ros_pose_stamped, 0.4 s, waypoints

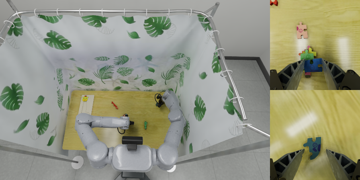R 551 -254 25, 12 21 -97, 85 -53 -1, 44. L 327 69 51, 29 -1 -96, -2 -100 0, 34. Camera -84 -14 1407, 50 1 -87, 3 -100 0
right_pose: {position: {x: 0.5507, y: -0.2539, z: 0.0252}, orientation: {x: -0.869, y: -0.479, z: -0.106, w: 0.063}}
right_gripper: {position: 0.0438}
left_pose: {position: {x: 0.3270, y: 0.0695, z: 0.0510}, orientation: {x: 0.989, y: -0.010, z: 0.147, w: 0.002}}
left_gripper: {position: 0.0339}

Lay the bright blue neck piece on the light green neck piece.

right_pose: {position: {x: 0.5507, y: -0.2525, z: 0.0224}, orientation: {x: -0.869, y: -0.479, z: -0.106, w: 0.063}}
right_gripper: {position: 0.0436}
left_pose: {position: {x: 0.3294, y: 0.0724, z: 0.0511}, orientation: {x: 0.989, y: -0.009, z: 0.151, w: 0.002}}
left_gripper: {position: 0.0272}
